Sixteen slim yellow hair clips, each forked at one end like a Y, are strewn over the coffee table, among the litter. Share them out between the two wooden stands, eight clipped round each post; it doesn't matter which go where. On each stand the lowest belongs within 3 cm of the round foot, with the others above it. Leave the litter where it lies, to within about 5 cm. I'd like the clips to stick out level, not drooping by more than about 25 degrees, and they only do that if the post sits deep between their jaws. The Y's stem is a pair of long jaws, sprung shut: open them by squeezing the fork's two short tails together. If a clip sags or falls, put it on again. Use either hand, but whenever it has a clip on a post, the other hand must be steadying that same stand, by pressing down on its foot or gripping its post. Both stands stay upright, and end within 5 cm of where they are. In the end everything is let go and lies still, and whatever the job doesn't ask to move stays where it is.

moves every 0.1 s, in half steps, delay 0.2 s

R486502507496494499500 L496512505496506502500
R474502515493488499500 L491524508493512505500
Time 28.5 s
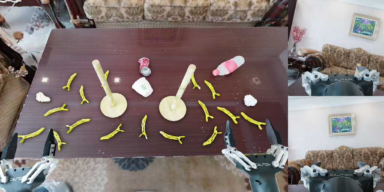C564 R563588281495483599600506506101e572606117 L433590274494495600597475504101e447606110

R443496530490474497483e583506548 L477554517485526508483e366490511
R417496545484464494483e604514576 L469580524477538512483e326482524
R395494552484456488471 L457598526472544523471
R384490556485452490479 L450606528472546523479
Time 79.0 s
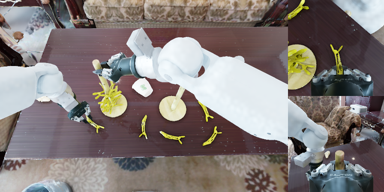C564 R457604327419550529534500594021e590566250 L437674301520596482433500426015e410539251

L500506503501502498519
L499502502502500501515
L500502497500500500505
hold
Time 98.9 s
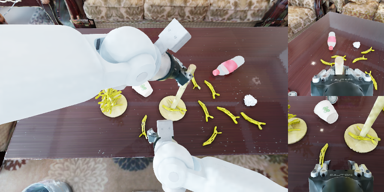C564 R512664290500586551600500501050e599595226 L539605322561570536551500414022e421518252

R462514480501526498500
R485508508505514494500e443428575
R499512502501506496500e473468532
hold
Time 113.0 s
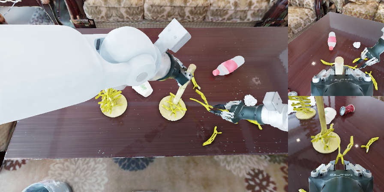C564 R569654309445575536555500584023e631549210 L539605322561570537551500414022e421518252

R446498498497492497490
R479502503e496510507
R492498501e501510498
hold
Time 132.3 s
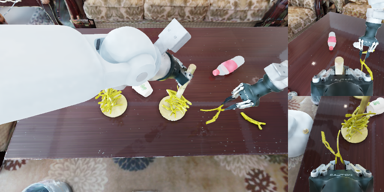C564 R580642311459591494488501599023e618550230 L539605322561570537551500414022e421518252

R409482554499520489490
R431500531499510492490
R457502513
R488502505
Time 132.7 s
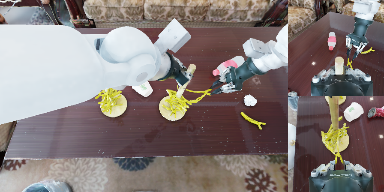C564 R564634323464593502508501600023e614546235 L539605322561570537551500414022e421518252

R496502502
hold
hold
hold
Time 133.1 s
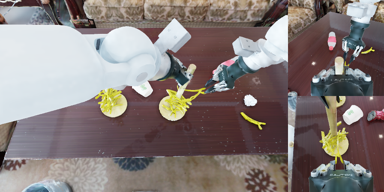C564 R561635324465594502508501600023e611546238 L539605322561570537551500414022e421518252

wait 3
R480500501
R458500503
R443500501
R442498500
R457498500
R466498500
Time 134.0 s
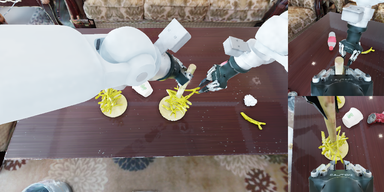C564 R554635325466594503509501600023e609546240 L539605322561570537551500414022e421518252

R480498499500500500528
R489498498500500500528
R505490497500500500521
R517484496502502501506e512482489
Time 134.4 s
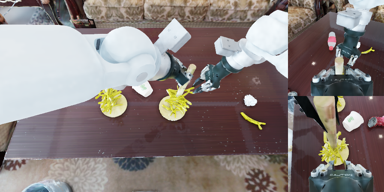C564 R549635325466594503509501600036e608546241 L539605322561570537551500414022e421518252

R553494488500510506500
R584510480501516508500
R610530471502524510500
R611538463502524513500
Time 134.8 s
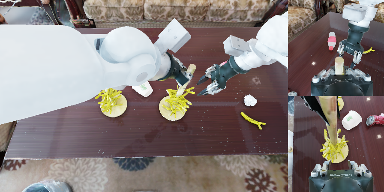C564 R556634323464593505514500599050e612545236 L539605322561570537551500414022e421518252

R610542461502524513500
R612544462502526513500
R612544459502524513500e542528423
R615546459504524511500e536528425
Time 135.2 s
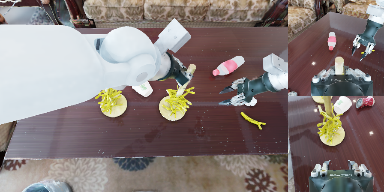C564 R580642317458590514532500595050e625548221 L539605322561570537551500414022e421518252

R615546462506526511500
R615546459506526511500
R616546457505526510500
R619544457505526510500
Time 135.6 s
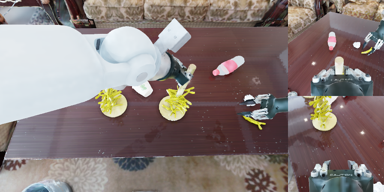C564 R603651309454585525548500588050e632553207 L539605322561570537551500414022e421518252

R620546458505526510500
R624548457505526507500
R613548460506524505500
R602546464505522504500e497538492
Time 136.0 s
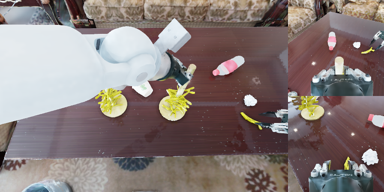C564 R629660300453579539565500576050e634556199 L539605322561570537551500414022e421518252

R566540478503514503500e494538500
R531532495503508503500
R506516502
hold
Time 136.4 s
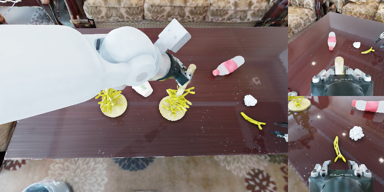C564 R644668295456577546573500569050e634560197 L539605322561570537551500414022e421518252

hold
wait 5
R495510506
R491522513
R484530518
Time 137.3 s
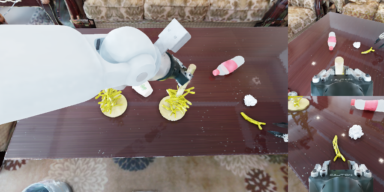C564 R644669295456577547573500568050e633562199 L539605322561570537551500414022e421518252

R484530518
R492522512
R493516508
R497508503500502500464
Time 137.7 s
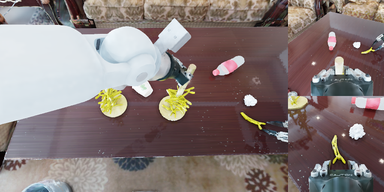C564 R641674298456577547573500568050e631566202 L539605322561570537551500414022e421518252

R499502502500502500464
R492488501499500502474
R489476501499500502491
R459450507503498503491
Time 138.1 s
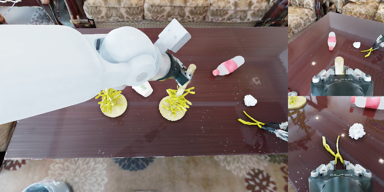C564 R641675299456577547574500568023e631566202 L539605322561570537551500414022e421518252

R430432511505494504491
R399418513506490505490
R383414516508490507490
R375416514506490508490
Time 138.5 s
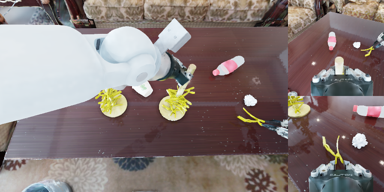C564 R633665300455575548573500568023e634559196 L539605322561570537551500414022e421518252

R375420511506490508490
R375422511506488505490
R376424509503488503490
R372426511502488501490
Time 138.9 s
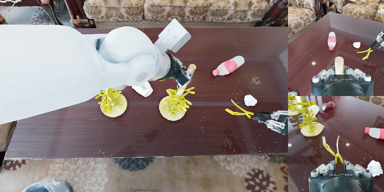C564 R610648303449571548569500572023e637551189 L539605322561570537551500414022e421518252

R372430511502488501490e500508500
R369440514500486497490e497518516
R365452513497486495490
R369466517495486493490
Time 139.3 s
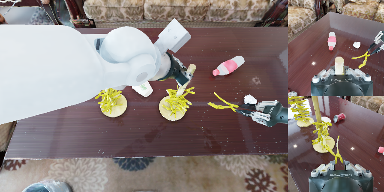C564 R584633306446572544564500577023e637551189 L539605322561570537551500414022e421518252

R384474521495488490490
R421488519497492492490
R447492515
R482500508
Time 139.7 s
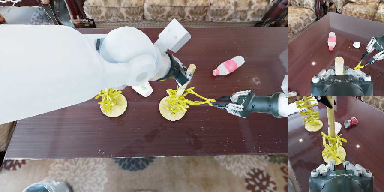C564 R563629309447576537558501582023e635555197 L539605322561570537551500414022e421518252

R492500503
hold
hold
hold
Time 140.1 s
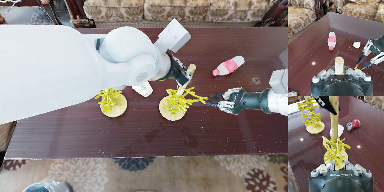C564 R558629310447576537557500582023e633557202 L539605322561570537551500414022e421518252

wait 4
R484500513
R466500524
R458498527
R461498527
R469498521
R477498514
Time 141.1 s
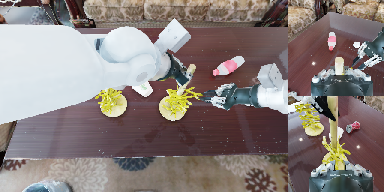C564 R552629315448577537557500582023e631558206 L539605322561570537551500414022e421518252

R489500506497500500528e497484516
R495500503497500500528e499478510
R502498501500500500521
R502500501502500501506
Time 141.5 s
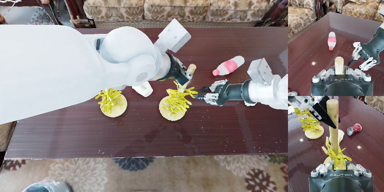C564 R548629317447577536557500582036e629558211 L539605322561570537551500414022e421518252

hold
hold
hold
hold
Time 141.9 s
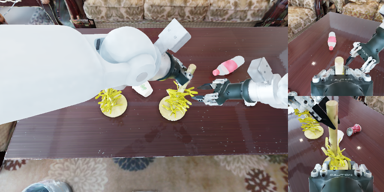C564 R548629318447577537557500582050e629557211 L539605322561570537551500414022e421518252

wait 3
R504490495 L498502499499500502530
R509480492 L498500499499500502530
R522452484 L489488498500502497523
R531428479 L479476497501504496506
R538418477 L443464493505508491500
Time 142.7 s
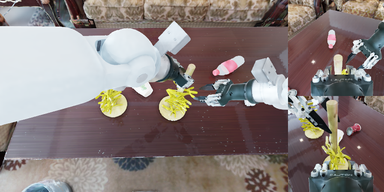C564 R551625315447577536557501582050e631555208 L538606320561571535550499413049e418518250

R536420476 L418454482508514488500
R526442482e511468475 L444432473503500497500
R515460492e507474485 L493408462498486506500
R504482495 L523412470499494504500
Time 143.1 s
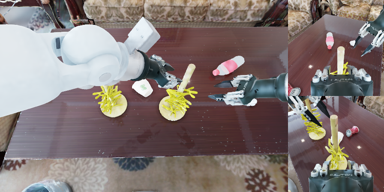C564 R559610311447576537558500582050e634550202 L523600318564569534548499412050e409515245

R500492497 L511444494500498503500
R498500499 L500474506
L503478508e507484495
L503488505e505488497
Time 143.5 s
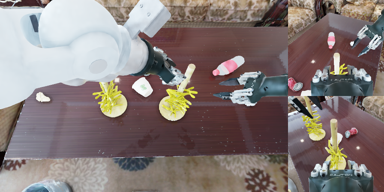C564 R559608310447576537557500582050e635548200 L526589314561571535551499414050e408508241

L502488507
L503488505
L503488505
L502490504
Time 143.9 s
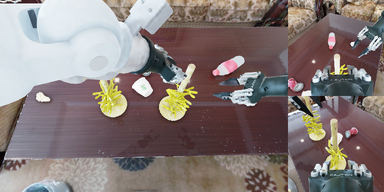C564 R559608310447577537557500582050e635548200 L526588314561571535551500414050e408507241

L500494503
L502496501
hold
hold
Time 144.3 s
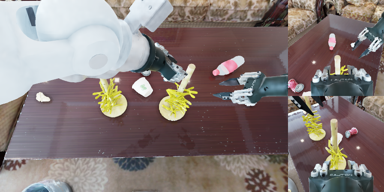C564 R559608310447577537557500582050e635548200 L526587314561571536551500414050e408507241

hold
hold
hold
hold
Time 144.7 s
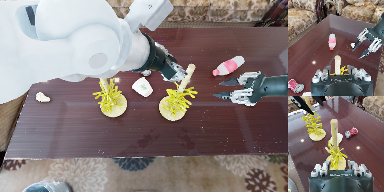C564 R559608310447577537557500582050e634548200 L526587315561570536551500414050e408507241

hold
hold
hold
hold
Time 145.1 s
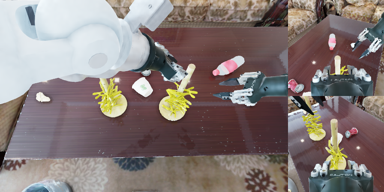C564 R559608310447577537557500582050e634548200 L526586315561570536551500414050e408507241

hold
hold
hold
hold
